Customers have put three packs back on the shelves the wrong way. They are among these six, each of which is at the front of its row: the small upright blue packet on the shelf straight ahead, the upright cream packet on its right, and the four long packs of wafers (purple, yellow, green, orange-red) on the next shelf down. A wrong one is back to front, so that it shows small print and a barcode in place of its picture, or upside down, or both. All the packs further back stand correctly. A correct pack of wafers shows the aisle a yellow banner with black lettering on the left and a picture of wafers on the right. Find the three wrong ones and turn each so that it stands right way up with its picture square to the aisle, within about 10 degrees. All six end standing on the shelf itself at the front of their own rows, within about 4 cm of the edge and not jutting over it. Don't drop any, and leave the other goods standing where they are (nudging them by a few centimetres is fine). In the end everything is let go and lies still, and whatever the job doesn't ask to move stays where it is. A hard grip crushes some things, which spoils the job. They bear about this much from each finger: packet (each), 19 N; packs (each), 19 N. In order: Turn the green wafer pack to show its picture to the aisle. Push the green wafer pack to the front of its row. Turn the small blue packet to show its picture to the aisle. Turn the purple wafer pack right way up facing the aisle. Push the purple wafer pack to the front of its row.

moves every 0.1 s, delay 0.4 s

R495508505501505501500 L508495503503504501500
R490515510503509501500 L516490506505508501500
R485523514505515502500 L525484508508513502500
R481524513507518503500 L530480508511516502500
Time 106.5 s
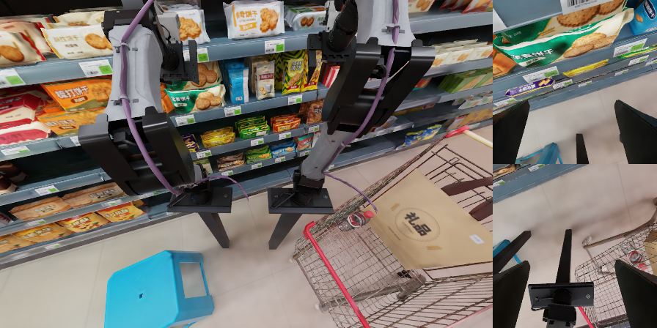C552 R567567383503589545600500494087 L452569386503557582600498497087

R484519509508519503500 L529479507511516502500
R486520509507520504500 L529480504511516502500
R487523511508521504500 L529481503510517502500
R487525513507520505500 L530482502510517503500
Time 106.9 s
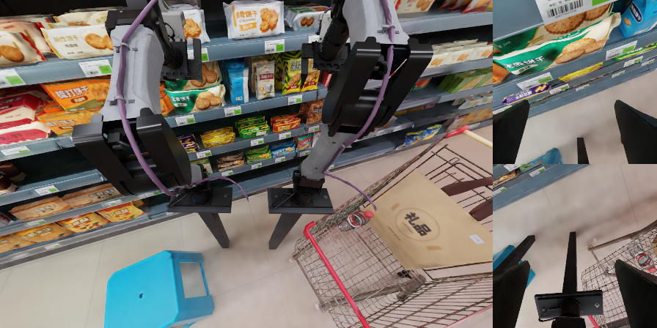C552 R563577389505589546599502486087 L458567389510552585599500488087

R488527512507520505500 L529482502510517503500
R489527513507520505500 L529482501511517503500
R488529512507520505500 L528483501511517503500
R492517508506515504500 L521488499508513503500
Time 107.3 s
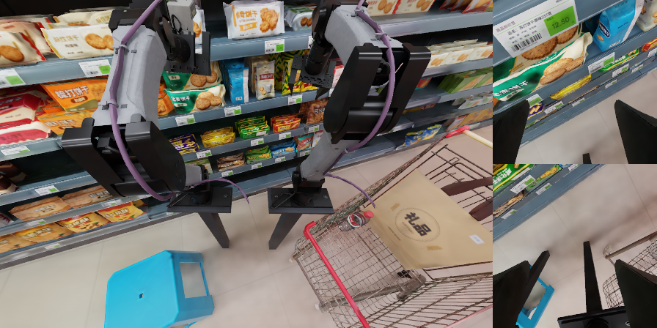C552 R558588393510587549595506469087 L466562391523545587596503473087

R493520508506515504500 L521489498507513503500
R493524512507516504500 L522488499509514504500
R490533512506517504500 L525486500510516504500
R493524508504514503500 L520490499508513503500
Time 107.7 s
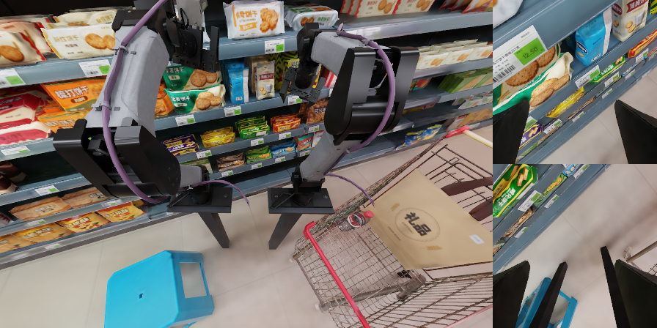C552 R554599397515585550588512454087 L473558392534537586591508460087

R493528508504514504500 L520491499508513503500
R493530511506515504500 L521492500509514504500
R491538511506516505500 L524491500510516505500
R494529506503513503500 L519493499507513504500
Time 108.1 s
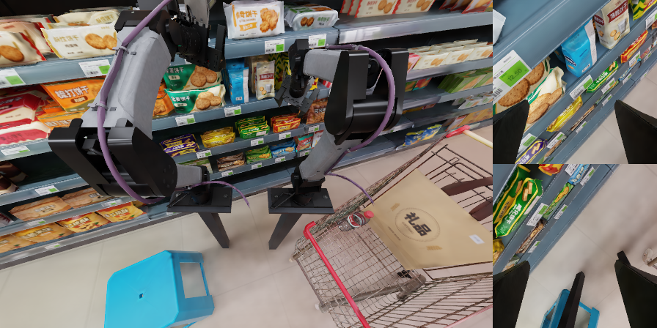C552 R551609401519583553581518444087 L479555393543532584586514451087

R494527506504514503500 L519494500507514504500
R492527511508516504500 L521494503509515504500
R491534510508516504500 L523494503510517504500
R491540507507518505500 L525496503510518505500
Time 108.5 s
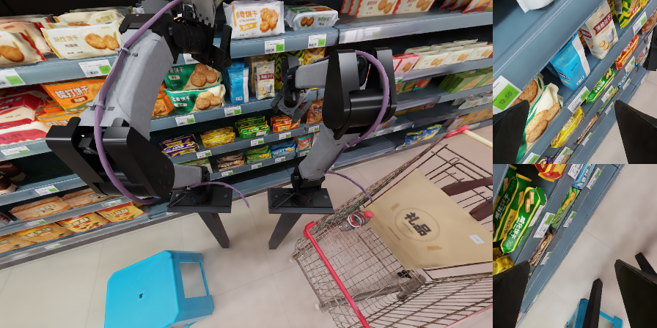C552 R549620403522581554572524435087 L484553394552527581579521442087

R491538509509519505500 L526496504511519506500
R492531508509517505500 L524497503510517505500
R490530510511517505500 L524498504511518505500
R488530513513518506500 L526497504512520505500
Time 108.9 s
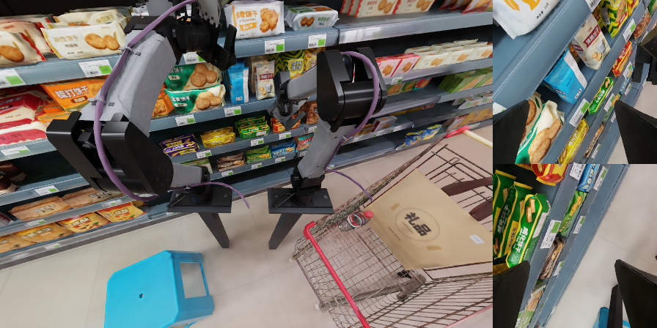C552 R545631407526578558562533428087 L489551396561522576570530435087

R490525510510515505500 L522499503509518504500
R489524510511516505500 L524500503510519504500
R485521517516516506500 L526497504513521503500
R487516513513513504500 L522498501510518503500
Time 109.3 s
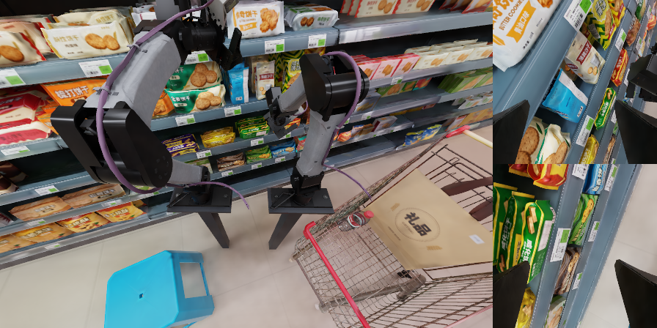C552 R540642412530572563548545425087 L495549399572516568557541429087

R487516511512512504500 L522502500508518502500
R485509516515512505500 L522499500510518501500
R482510517515511505500 L522498500510518501500
R488504513511508503500 L516502497505513501500
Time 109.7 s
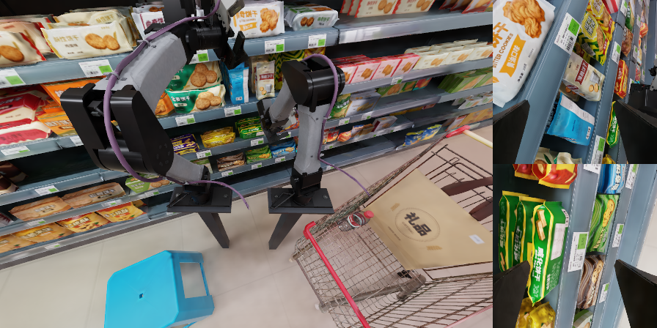C552 R535652416533567566536556425087 L501549402582512556544550425087

R489497516511507503500 L511501495503509501500
R488494517512506503500 L507498495503506500500
R485497516511505503500 L505497496502504500500
R487498513509505503500 L504498497502503500500
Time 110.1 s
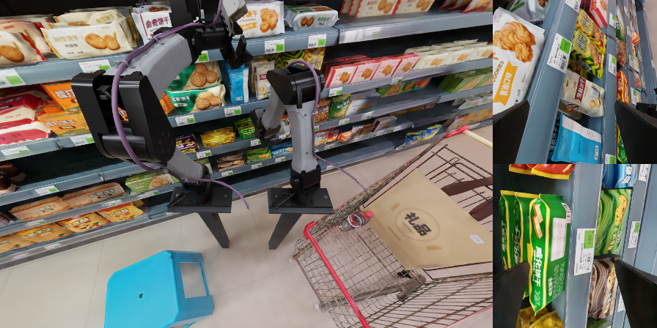C552 R530658418536561570528565429087 L506549404589509545533556424087

R489497512508504503500 L504499498501503500500
R489495513509504503500 L503499498
R489496512508504502500 L502499499
R489497511508503502500
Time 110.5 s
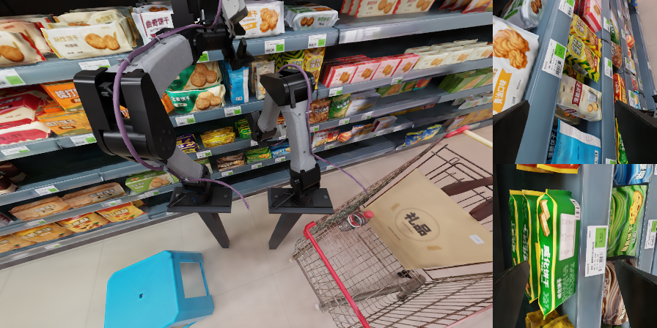C552 R527659421537557574523571434087 L507548403590508543531557424087

R490496510507503502500
R493495508506503501500
R494494508505502500500
R495494507504502500500
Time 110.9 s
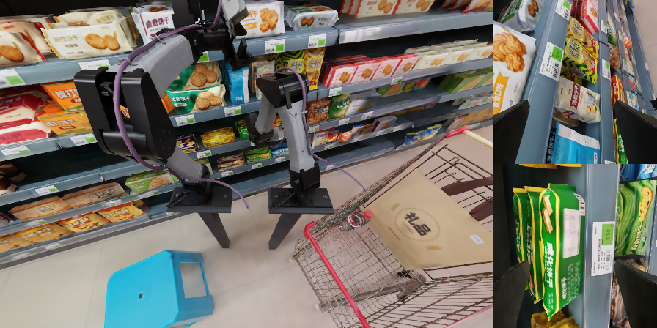C552 R525659423537553576520575437087 L508549403591508541529557423087

R495494507504502500500
R495494507504502500500
R495495506503501500500
R497496504
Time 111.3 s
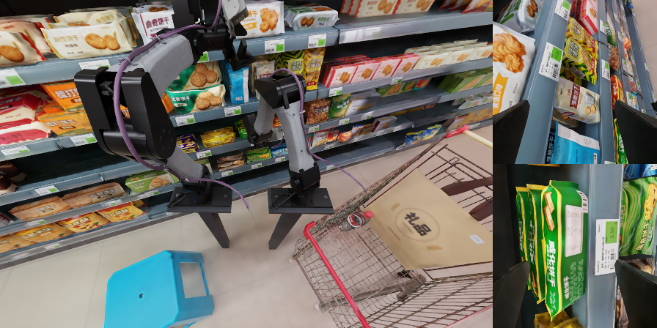C552 R524660424538552576519577438087 L508549403591508541529557423087

R499498503
R499499502
hold
hold
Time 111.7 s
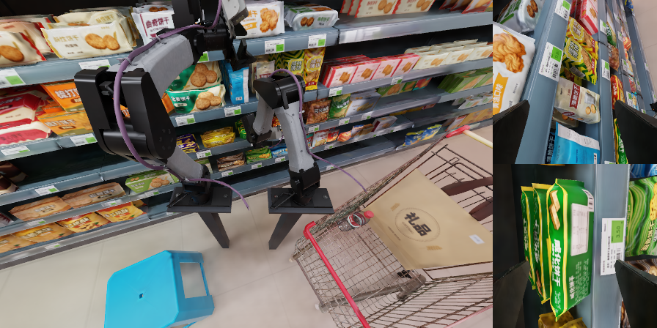C552 R523658425538551577518578440087 L508549403591508541529557423087

hold
hold
R497505509
R494511518501499500500
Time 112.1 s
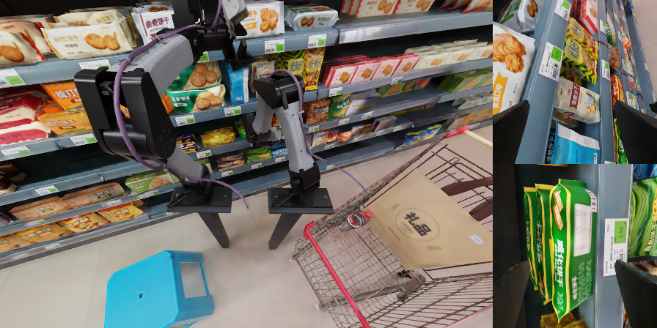C552 R523658425539550577518578440087 L508549403591508541529557423087

R496510515
R499513512
R500513511498500499500
R499513513
R501512510497500500500
R503512507496500500500
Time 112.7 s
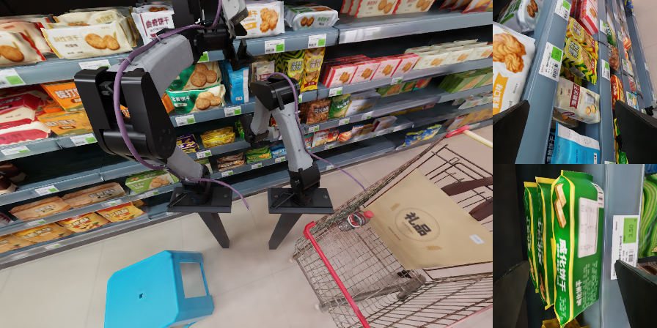C552 R521661430538549578518580442087 L508549403591508541529557423087

R502512505496500500500
R502511505497500500500
R504509504
R504509502496501501500
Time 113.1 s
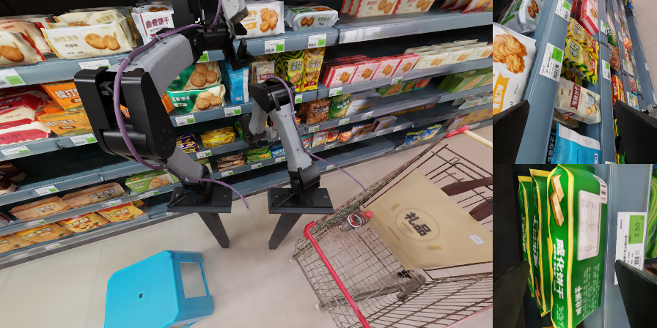C552 R519665434539549578518579441087 L508548403591508541529557423087

R505510501496501501500
R504509502497501502500
R505508501497501502500
R505507500497501502500
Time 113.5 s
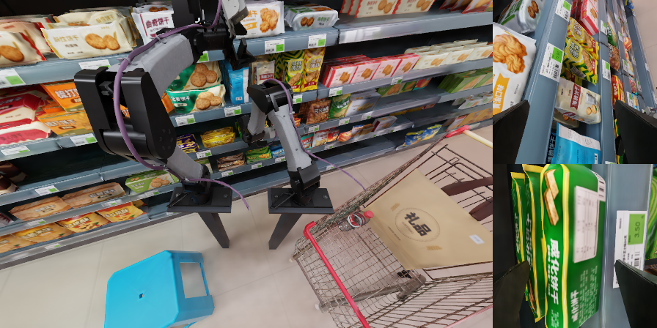C552 R518667435539550577519578440087 L508548403591508541529557423087

R505504501
R505504501
R505504501
R505504501
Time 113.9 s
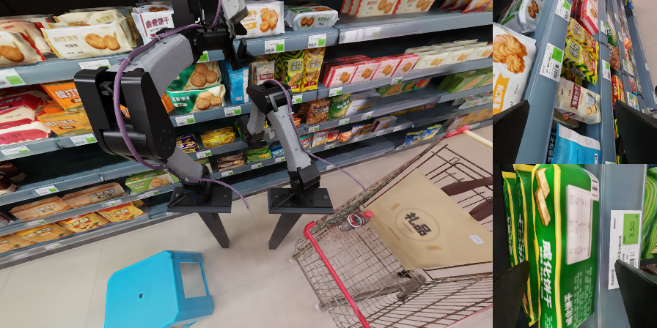C552 R518669435540552576518577438087 L508548403591508541529557423087

R503503501
R501503500
hold
hold
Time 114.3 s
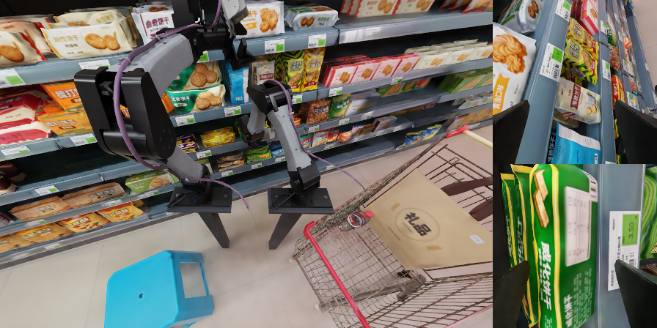C552 R519669435540552575517577438087 L508548403591508541529557423087

hold
hold
hold
hold
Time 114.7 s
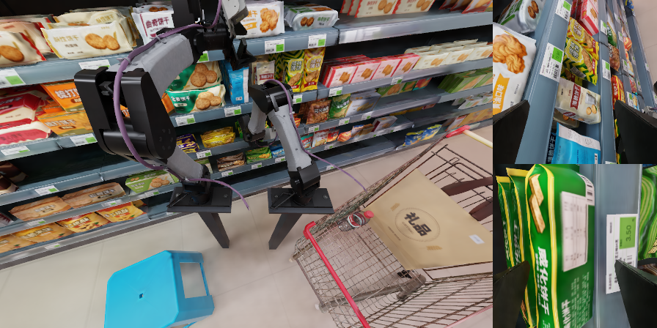C552 R519670435539554575516576437087 L508548403591508541529557423087

R500501499
R499501494
R498501489
R498501489
R500501487
R498499486
R497499483
R497499484
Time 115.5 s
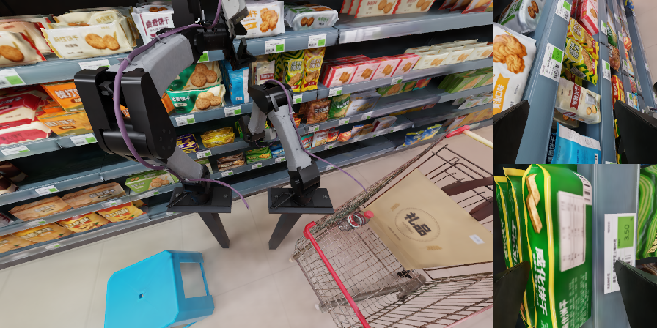C552 R519670434539554574515576437087 L508548403591508541529557423087

R497498484
R496498483498498498500
R496498483498498498500
R496498484498498498500
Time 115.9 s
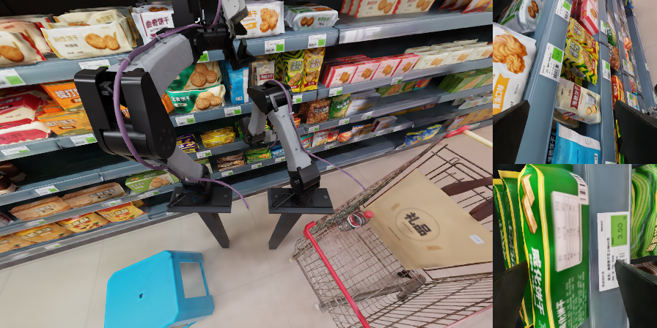C552 R519671433540553575513577438087 L508548403591508541529557423087

R496497486498498498500
R496497487497498497500
R497497488497497497500
R496496489498497498500
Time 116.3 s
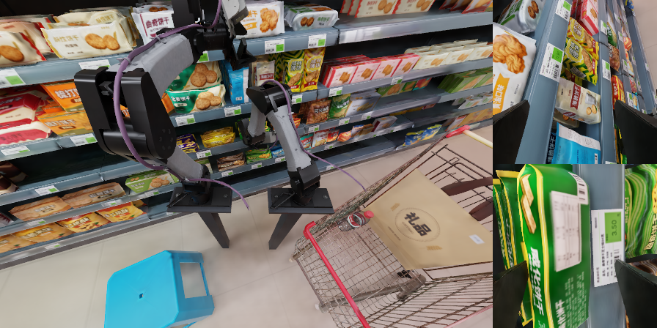C552 R519671431540553575512577438087 L508548403591508541529557423087

R497497489498497498500
R497497489498497497500
R496497493498497498500
R497498496
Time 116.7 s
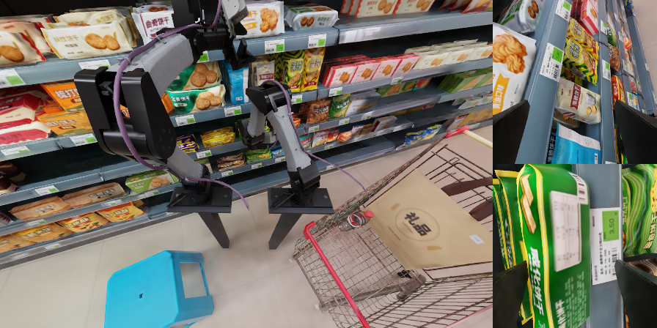C552 R519671430540553574512577438087 L508548403591508541529557423087

R498498498
R499498500
R499498501
R499498501
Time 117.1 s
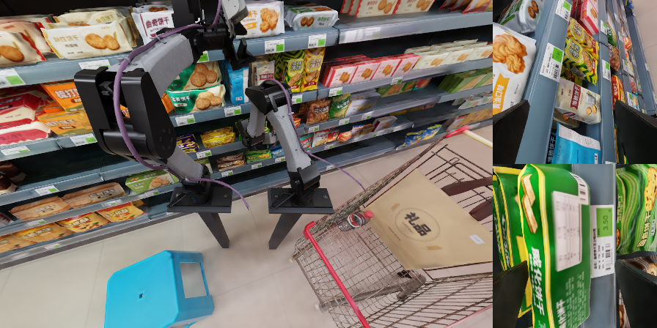C552 R519671428540554574515576436087 L508548403591508541529557423087

R499498501
R499498501
R499499502
R499499502
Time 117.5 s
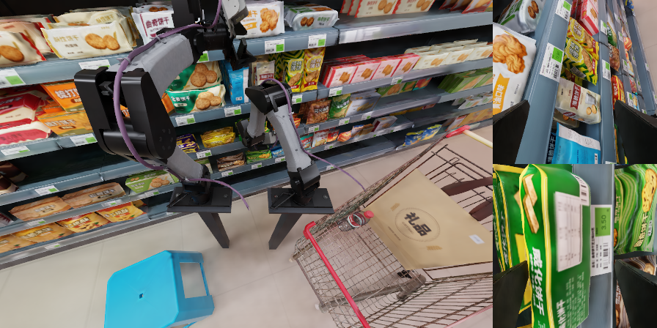C552 R519670427540554574516575436087 L508548403591508541529557423087

R499499501
R499499502
R499499501
R498495504503500500500
R498492507505499500500
R498493509505499499500
R500498508503500498500
R501501508
R501502511
R500502513
R502504510
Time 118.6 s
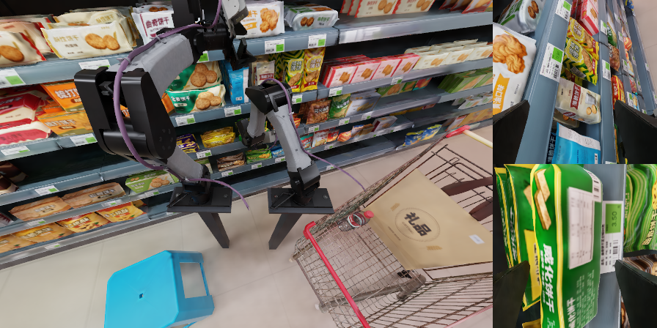C552 R517669429538552576517577439087 L508548403591508541529557423087

R505507506
R506509503
R506509503
R506509503
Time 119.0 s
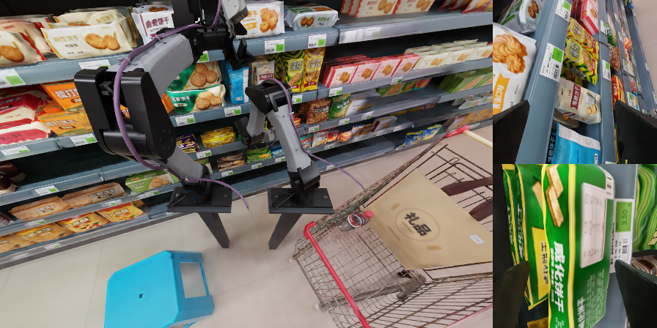C552 R516667431537551578517578440087 L508548403591508541529557423087

R506509503
R506508502
R505505501
R504501502
R503499502
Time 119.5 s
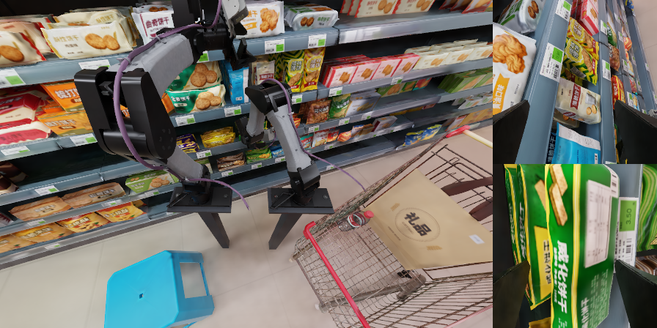C552 R515668432537551578518578440087 L508548403591508541529557423087

R503499502
R503500501
R502500500
hold
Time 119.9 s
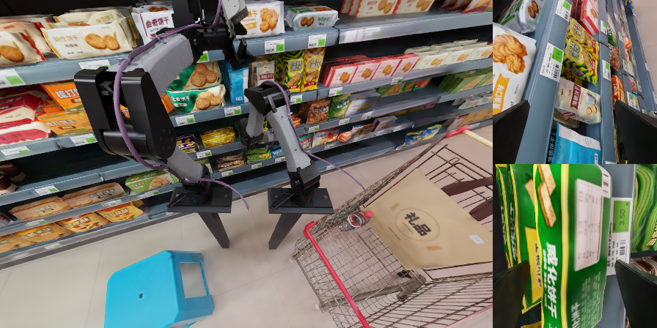C552 R516670432537551577518578440087 L508548403591508541529557423087

hold
hold
R500500500500499500494
R500500500500499500494
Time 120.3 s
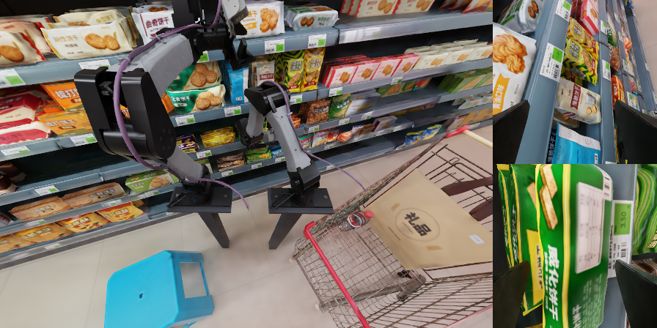C552 R516669432539551577518578440087 L508548403591508541529557423087

R501501499500499500489
R500502498499499500489
R500503497499499499489
R500502497499499500489
R500501498499500500489
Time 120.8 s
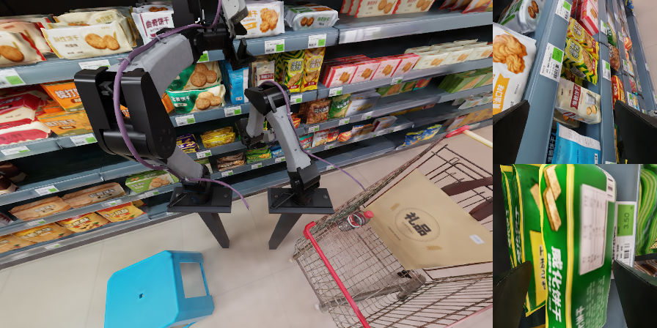C552 R516669433538550578517579441079 L508548403591508541529557423087

R500501498499500500489
R500500499500500500489
R500500499500500500489
R500499500500500500489
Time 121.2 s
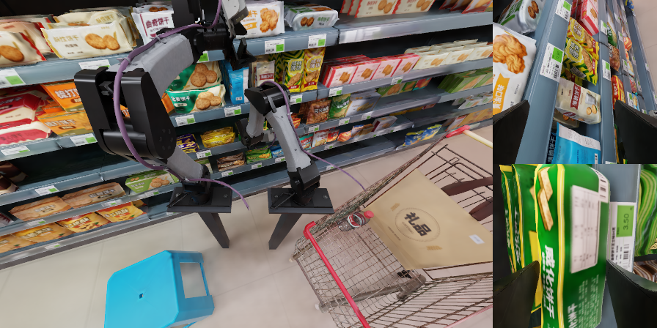C552 R517669432538550578518578441064 L508548403591508541529557423087

R499499500500500501489
R499499500500500501494
R499499500501500501494
R499498501501500500494
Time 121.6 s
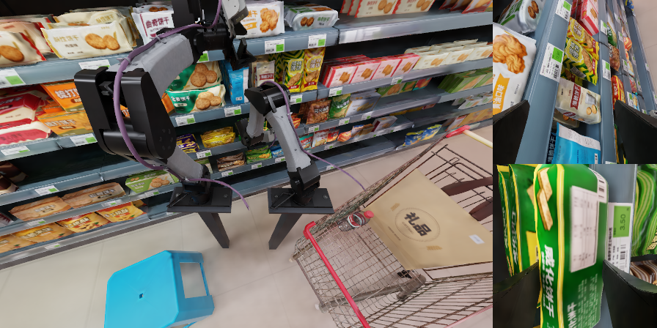C552 R517670432539550577518578440059 L508548403591508541529557423087

R499498501501500500504
R500498501
R500498501
hold
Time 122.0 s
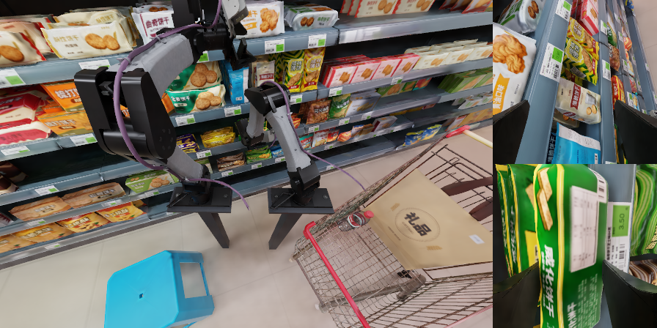C552 R517670432538551577518578440058 L508548403591508541529557423087

hold
R504496498
R507494496500501500500
R510489484499501500500
R513483475498500500500
R516475471495496501500 L501507499502502500500
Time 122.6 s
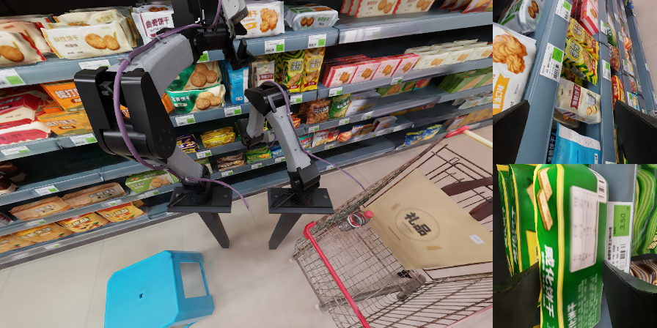C552 R517670432538550578518578440058 L508548403591508541529557423087

R515467474494493502500 L501513497504505500500
R512461482495492503500 L502521495503507500500
R511461489494489502500 L502539489502511501500
R511465490491485501500 L502546485504513501500
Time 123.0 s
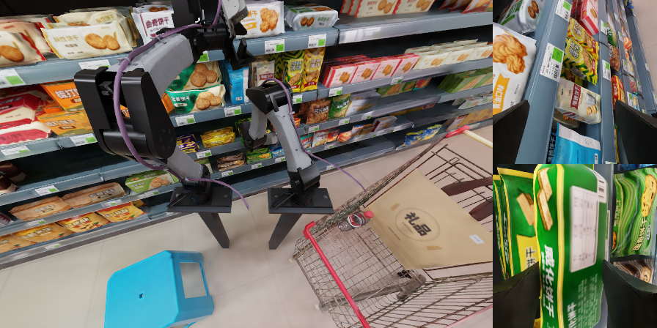C552 R522670422539554575520574436058 L508547403591507541529559425087

R508473493491485501500 L501545484503513501500
R506474494491484500500 L501545482504512501500
R504475492491482500500 L500546480505512502500
R505475491492482500500 L499549481503511502500
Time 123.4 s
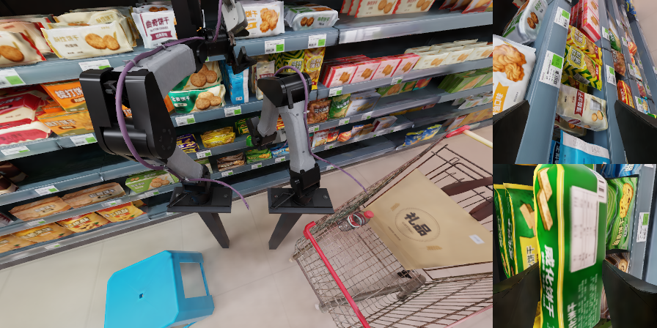C552 R529660414533562571524568430058 L509553403594503534524566429087

R506473492493481500500 L500548481504511502500
R506474491493480499500 L501551482505510502500
R505476491494480499500 L502552484502509502500
R505475492495479498500 L503553483503508502500
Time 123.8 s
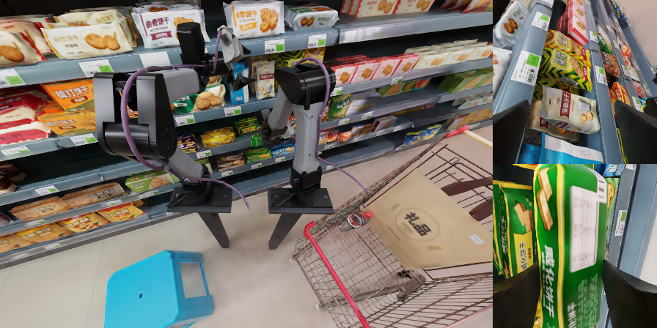C552 R534655410525570567534558426058 L510565399597501524516573433087

R505475491495478498500 L505552482505508502500
R504476493496479498500 L506548482504508502500
R504471495497477498500 L510547479505509502500
R505468496497475497500 L514545474508511501500
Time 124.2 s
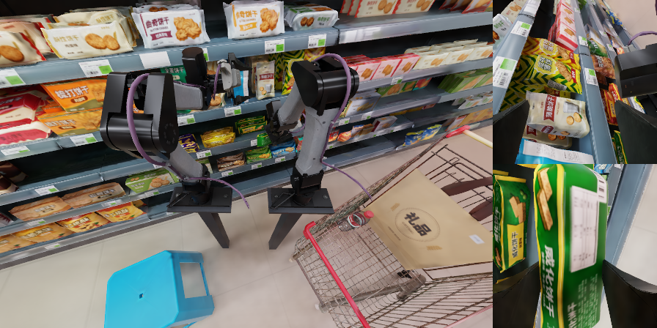C552 R539650406517576562546550426058 L511576395599500516509580441087

R502467503501479498500 L512539476505510501500
R501460509504477498500 L512539474503511502500
R503458505502474498500 L514534470507512501500
R505454503502472497500 L514531469507512501500
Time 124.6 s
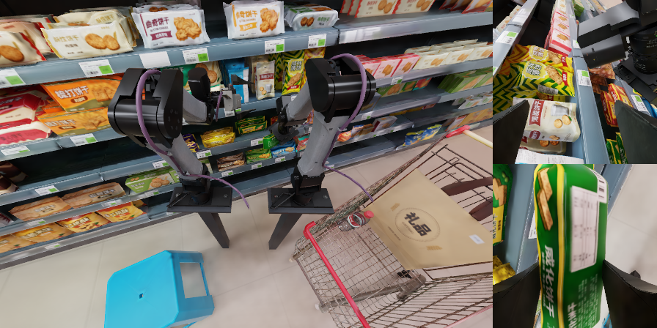C552 R544647399510584554560538430058 L514587391600499509505589454087

R505451505504469497500 L511530471502511502500
R501450504505468498500 L505519479500507502500
R500451503505467498500 L502512485500505501500
R496452502505467498500 L500510489498503501500
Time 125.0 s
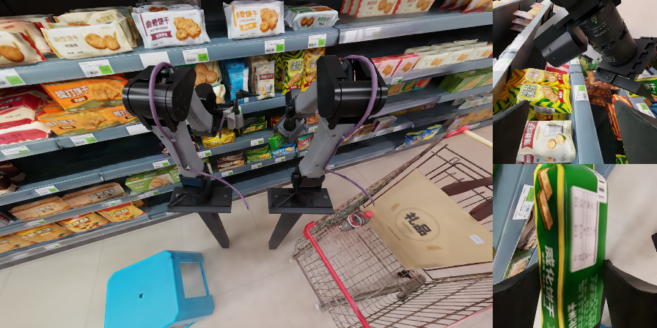C552 R549640396503587549574531440058 L518596385600499498500593464087

R494452502506467499500 L500511490496502501500
R491452501506467500500 L500511490495502501500
R489452500507467501500 L500511490495502501500
R485453499507468502500 L500509492496502501500
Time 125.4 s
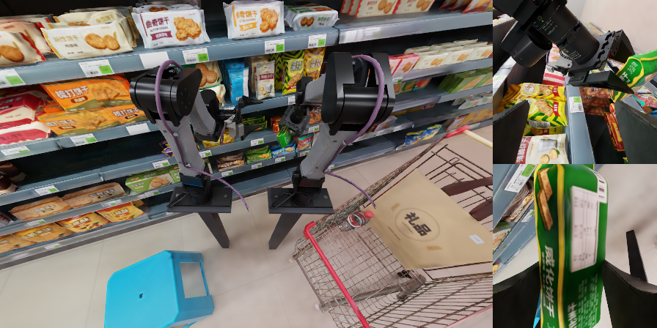C552 R551631392493590543588526461058 L520597382600500493498595469087

R482454497507468503500 L500505495497501500500
R478456496507468504500 L500502498
R474458494507469505500 L500503499497500500500
R471461493506470506500
